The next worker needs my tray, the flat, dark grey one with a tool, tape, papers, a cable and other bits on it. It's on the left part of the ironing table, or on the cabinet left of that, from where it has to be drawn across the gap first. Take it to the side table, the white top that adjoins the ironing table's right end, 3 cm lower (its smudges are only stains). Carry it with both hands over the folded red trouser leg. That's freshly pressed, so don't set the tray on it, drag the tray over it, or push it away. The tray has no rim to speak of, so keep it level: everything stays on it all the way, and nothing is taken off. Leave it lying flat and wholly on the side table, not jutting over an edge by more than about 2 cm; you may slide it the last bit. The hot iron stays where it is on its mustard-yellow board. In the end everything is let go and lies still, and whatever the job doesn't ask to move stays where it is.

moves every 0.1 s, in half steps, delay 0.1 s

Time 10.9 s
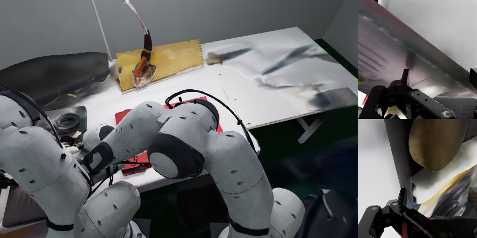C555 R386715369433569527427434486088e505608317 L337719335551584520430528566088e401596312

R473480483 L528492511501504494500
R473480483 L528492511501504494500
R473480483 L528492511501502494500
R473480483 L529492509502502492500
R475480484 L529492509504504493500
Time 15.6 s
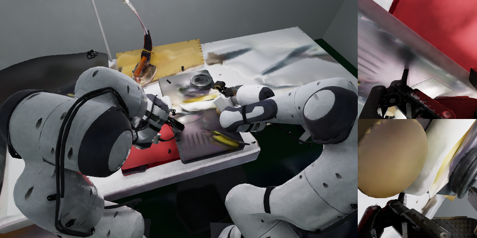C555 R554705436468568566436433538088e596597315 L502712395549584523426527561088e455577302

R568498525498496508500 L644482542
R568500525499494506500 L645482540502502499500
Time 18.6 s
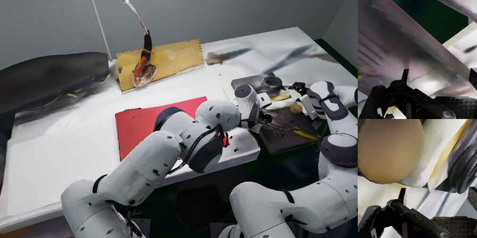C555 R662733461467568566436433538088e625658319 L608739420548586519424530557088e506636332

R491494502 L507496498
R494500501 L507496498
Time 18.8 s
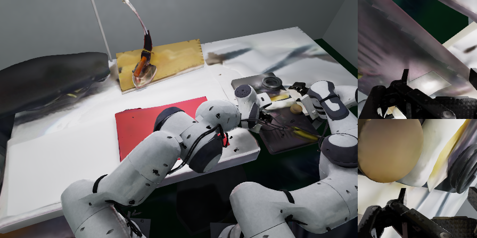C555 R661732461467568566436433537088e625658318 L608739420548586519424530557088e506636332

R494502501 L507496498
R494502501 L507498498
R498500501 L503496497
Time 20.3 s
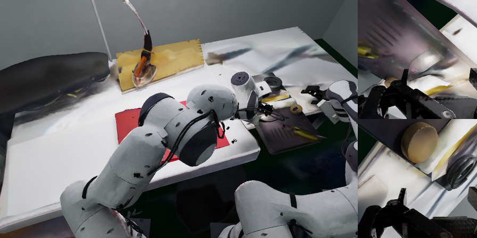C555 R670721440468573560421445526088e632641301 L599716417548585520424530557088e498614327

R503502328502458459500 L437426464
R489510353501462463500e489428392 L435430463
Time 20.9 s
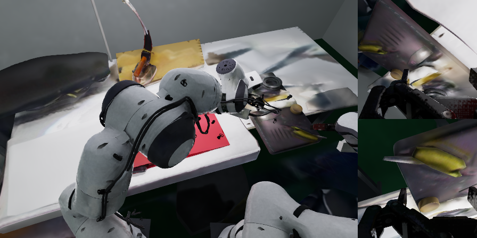C555 R667725393478584549402482488088e629620267 L581695408548585520424530558088e483592316

R425542387500476473500 L473480483
R441532422500482482500 L488492491
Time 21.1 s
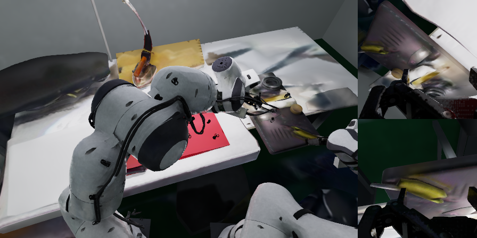C555 R659730380482586548403492478088e626616259 L578692406548585520424530558088e480589313

R459524449501488488500 L495498495
R485512478499494494500e490486500
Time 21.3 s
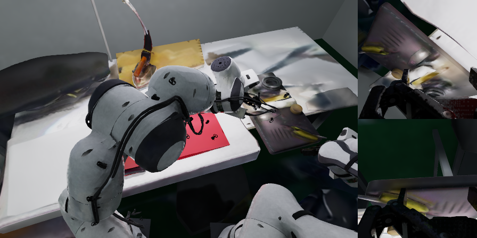C555 R653733371485587547404499471088e623613254 L577691406548585520424530558088e479588313

R496504493e494488507
R501498502
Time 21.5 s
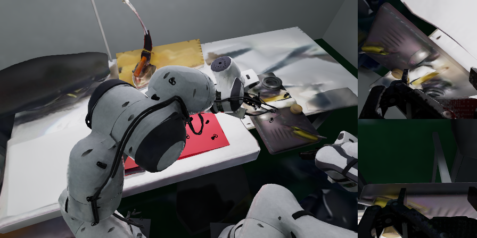C555 R652734370486587547404500471088e622612254 L577691406548585520424530558088e479588313

hold
hold
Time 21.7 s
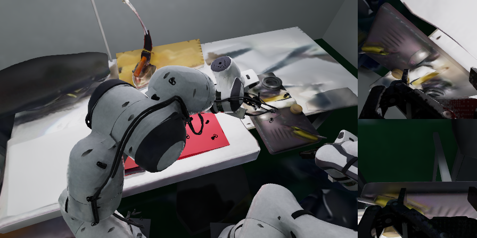C555 R652734370486587547404500471088e622611255 L577691405548585520424530558088e479588313

hold
hold
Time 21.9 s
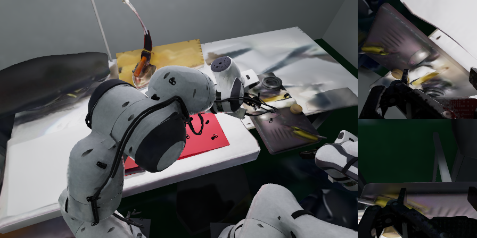C555 R652734370486587547404500471088e622611255 L577691405548585520424530558088e479588312

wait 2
R499518504
R499536506502502500500
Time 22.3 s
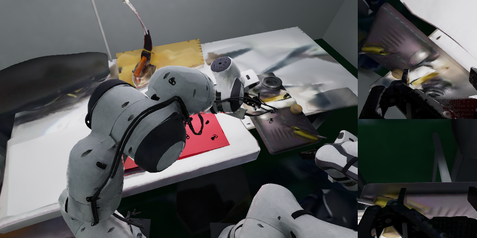C555 R652734370485587546404499471088e622612255 L577691405548585520424530558088e479588312

R499552514
R498556518
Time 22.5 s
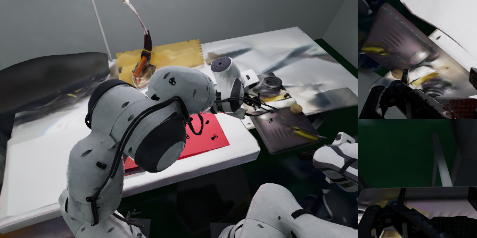C555 R651739371485587547404499472088e624614257 L577691405548585520424529558088e479588312

R498538524
R497520528
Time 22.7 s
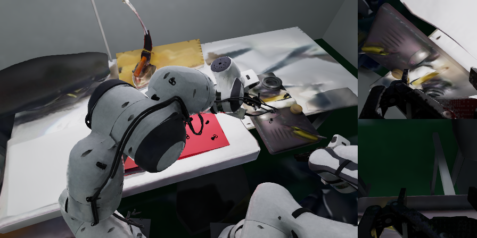C555 R651744373485587548404499472088e627617260 L577691405548585520424530558088e479588312

R498506524
R497502520
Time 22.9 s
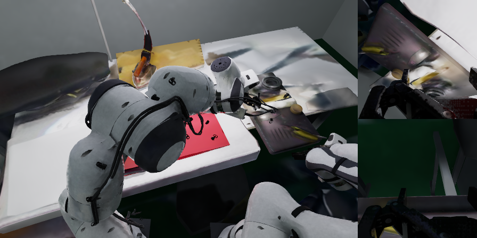C555 R650745376485587547404499472088e628618263 L577691405548585520424530558088e479588312

R498500518
R498500518
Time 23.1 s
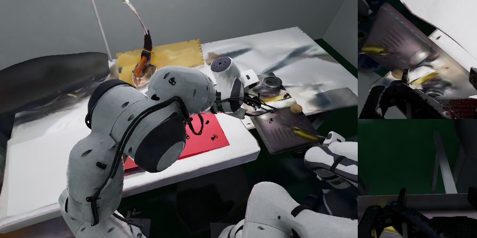C555 R650745377485587547404499472088e628618265 L577691405548585520424530558088e479588312

R498502518
R497502522
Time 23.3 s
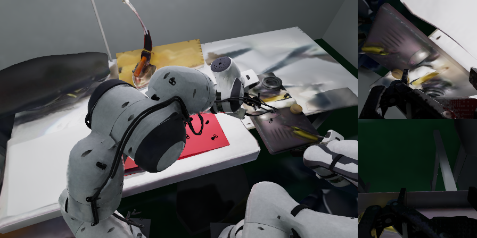C555 R649746380485587547404499472088e628618267 L577691405548585520424530558088e479588312

R495500528
R491500537
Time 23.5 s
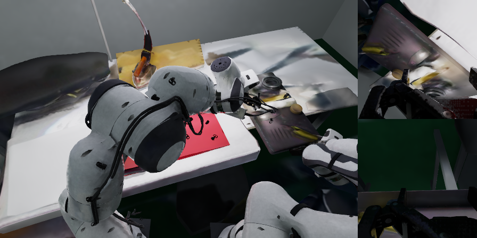C555 R649746381486587547404499472088e629618268 L577691405548585520424530558088e479588312

R488500549
R487500554
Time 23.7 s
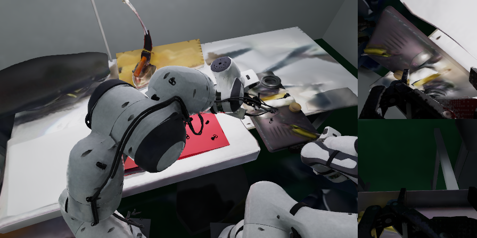C555 R648746384486587547404499472088e629618271 L577691405548585520424530558088e479588312

R486500558
R485500562
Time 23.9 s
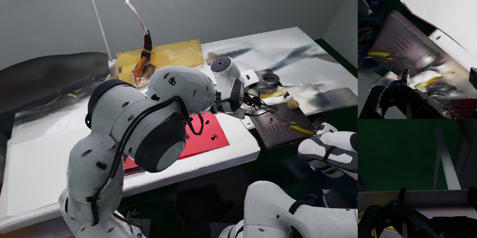C555 R647746389486587547404499472088e629619276 L577691405548585520424530558088e479588312

R484500566
R483500568
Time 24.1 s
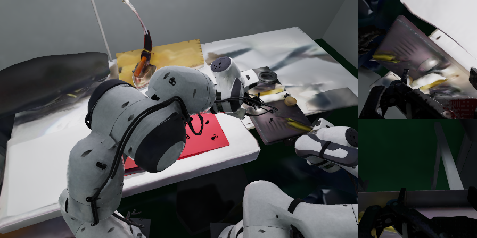C555 R645746395486587547404499472088e629619281 L577691405548585520424530558088e479588312

R483500568
R483500568
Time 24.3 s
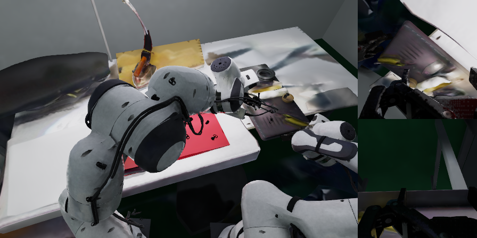C555 R643746402486587547404499472088e629620286 L577691405548585520424530558088e479588312

R484500566
R484500566
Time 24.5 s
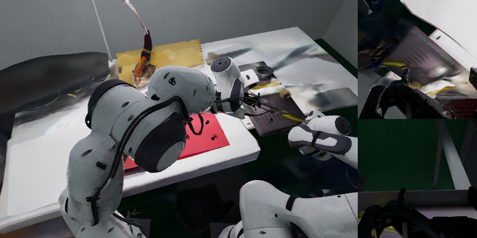C555 R641746408486587547404499472088e628621291 L577691405548585520424530558088e479588312

R484502564
R485502562e487508552
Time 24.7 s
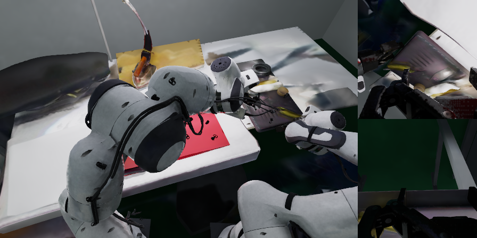C555 R640746414486587547404499472088e628622296 L577691405548585520424530558088e479588312

R486500556502502500500e486506548
R488498550
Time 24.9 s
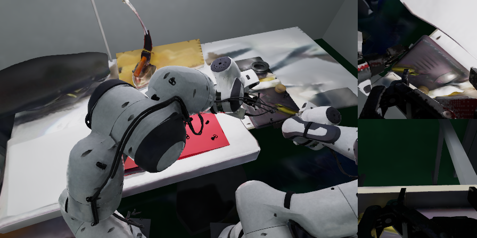C555 R638746420485587547404499472088e627624300 L577691405548585520424530558088e479588312

R492498541
R493500535
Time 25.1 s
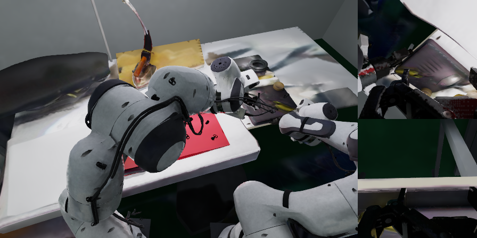C555 R637746424486587547404499472088e625624304 L577691405548585520424530558088e479588312

R493500527
R495498521
